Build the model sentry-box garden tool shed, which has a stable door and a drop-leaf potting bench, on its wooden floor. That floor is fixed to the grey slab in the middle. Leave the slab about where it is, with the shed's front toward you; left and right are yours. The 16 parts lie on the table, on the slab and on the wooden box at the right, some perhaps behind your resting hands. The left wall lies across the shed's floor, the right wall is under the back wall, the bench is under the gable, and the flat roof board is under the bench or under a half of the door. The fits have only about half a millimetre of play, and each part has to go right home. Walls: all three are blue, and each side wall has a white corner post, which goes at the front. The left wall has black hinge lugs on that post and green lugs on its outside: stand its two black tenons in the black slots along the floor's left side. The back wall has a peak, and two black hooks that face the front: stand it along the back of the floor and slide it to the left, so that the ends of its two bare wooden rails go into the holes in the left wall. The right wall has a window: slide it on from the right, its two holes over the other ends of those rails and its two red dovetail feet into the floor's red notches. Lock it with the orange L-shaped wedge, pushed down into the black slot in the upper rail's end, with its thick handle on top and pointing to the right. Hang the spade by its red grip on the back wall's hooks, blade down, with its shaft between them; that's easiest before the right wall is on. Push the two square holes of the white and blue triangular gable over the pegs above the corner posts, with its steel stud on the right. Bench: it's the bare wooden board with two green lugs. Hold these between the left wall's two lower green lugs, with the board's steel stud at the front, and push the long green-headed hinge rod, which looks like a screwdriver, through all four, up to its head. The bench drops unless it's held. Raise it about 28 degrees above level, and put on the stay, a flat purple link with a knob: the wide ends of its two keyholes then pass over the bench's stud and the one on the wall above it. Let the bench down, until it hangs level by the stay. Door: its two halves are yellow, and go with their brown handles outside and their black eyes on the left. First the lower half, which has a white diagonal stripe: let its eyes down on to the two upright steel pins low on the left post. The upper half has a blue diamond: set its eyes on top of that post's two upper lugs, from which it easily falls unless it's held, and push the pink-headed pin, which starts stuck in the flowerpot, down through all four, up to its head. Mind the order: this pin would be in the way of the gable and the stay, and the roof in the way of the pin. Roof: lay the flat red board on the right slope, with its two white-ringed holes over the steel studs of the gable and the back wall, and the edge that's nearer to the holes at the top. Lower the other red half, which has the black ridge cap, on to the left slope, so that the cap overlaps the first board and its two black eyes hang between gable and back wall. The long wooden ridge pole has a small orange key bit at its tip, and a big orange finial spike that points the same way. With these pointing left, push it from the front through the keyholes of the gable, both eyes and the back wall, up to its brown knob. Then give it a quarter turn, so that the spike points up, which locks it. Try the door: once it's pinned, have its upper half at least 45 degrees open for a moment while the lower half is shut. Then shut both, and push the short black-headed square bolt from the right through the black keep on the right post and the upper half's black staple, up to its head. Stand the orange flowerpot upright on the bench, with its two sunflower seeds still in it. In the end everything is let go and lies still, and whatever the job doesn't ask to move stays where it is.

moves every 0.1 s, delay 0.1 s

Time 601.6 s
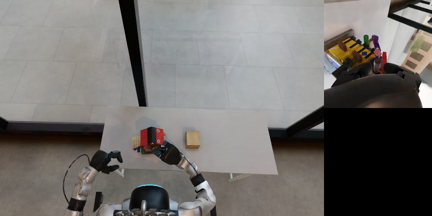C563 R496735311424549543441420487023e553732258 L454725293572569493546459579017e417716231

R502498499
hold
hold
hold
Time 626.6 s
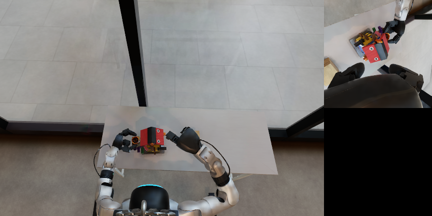C563 R515698311449582526423443528047e569708260 L467750329599498511489498599048e439733261

L499500500500500500505
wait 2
L497500500
L494499499
L490498499
L489498499
L490497500
L491497499
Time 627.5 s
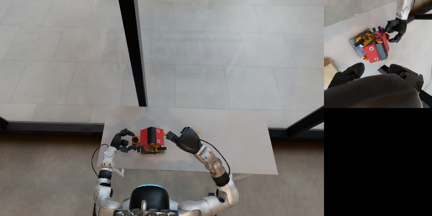C563 R515698311449582526423443528047e569708260 L464750328599499511489498599049e438732261

L490498499
L490498499
L491497500
L493498500
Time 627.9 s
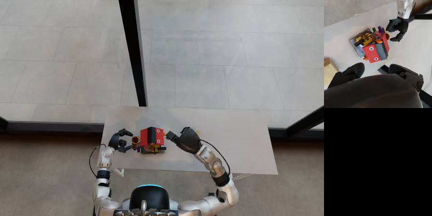C563 R515698311449582526423443528047e569708260 L462749328599499510490498599049e437732261

L496499500
L497500500
L498500501
L498500501
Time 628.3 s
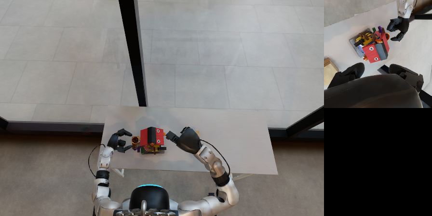C563 R515698311449582526423443528047e569708260 L461749328599499511489498599049e436731261

L498499501
L499498501
hold
hold
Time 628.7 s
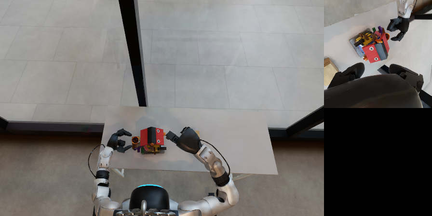C563 R515698311449582526423443528047e569708260 L460749328599499511489498599049e436731261

hold
L492498499
L483496498
L479495498
L481496498
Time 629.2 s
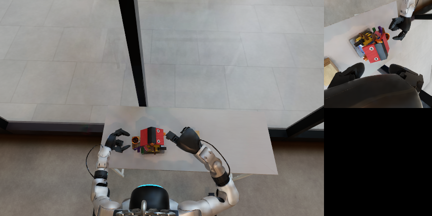C563 R515698311449582526423443528047e569708260 L457748328599499511489498599049e435731261

L484497498
L490498499
L492498500
L492498500
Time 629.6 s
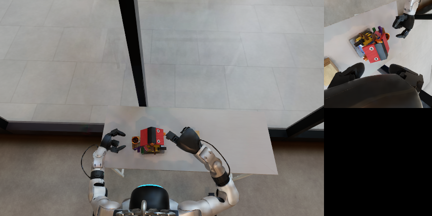C563 R515698311449582526423443528047e569708260 L452747327599498511489499599049e433729261

L490498500
L490498499
L491498499
L492498500
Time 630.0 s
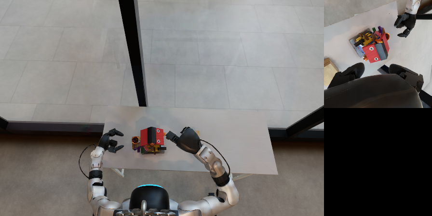C563 R515698311449582526423443528047e569708260 L450747327599498511489499599049e432729261

L495499500
L497500500
hold
hold
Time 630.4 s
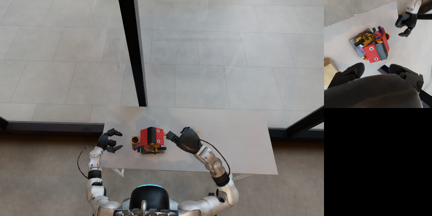C563 R515698311449582526423443528047e569708260 L449746327599498511489498599049e431728261

hold
hold
hold
hold
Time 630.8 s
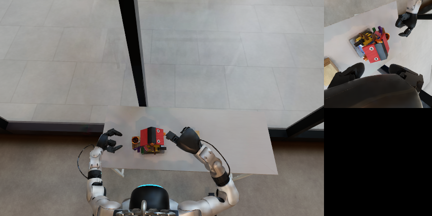C563 R515698311449582526423443528047e569708260 L448746327599498511489498599049e431728261

hold
hold
hold
hold
